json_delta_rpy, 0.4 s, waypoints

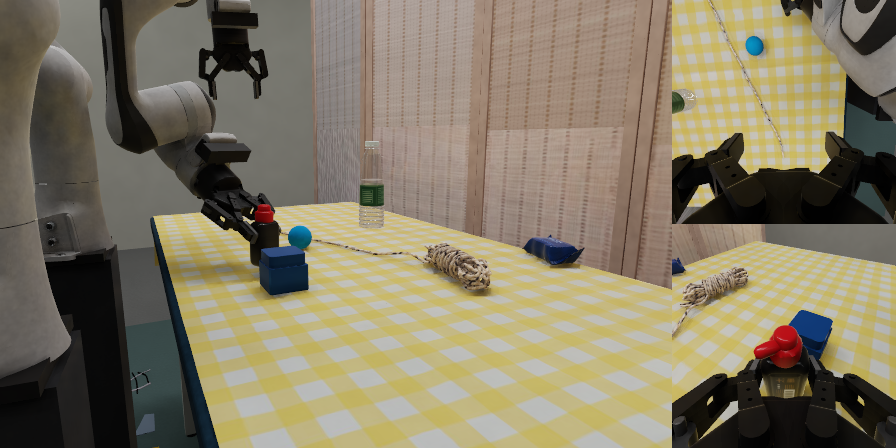R 330 -30 73, 44 -72 -54, -85 -53 1, 44. L 342 257 323, 5 2 -100, -100 -1 -5, 85. Camera 180 -780 227, 35 92 -19, 93 -36 -1

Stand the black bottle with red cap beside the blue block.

{"right": {"position": {"x": 5.6, "y": -1.9, "z": -13.4}, "rotation": {"roll": -0.3, "pitch": -0.7, "yaw": 0.1}, "grip": 0.05}}
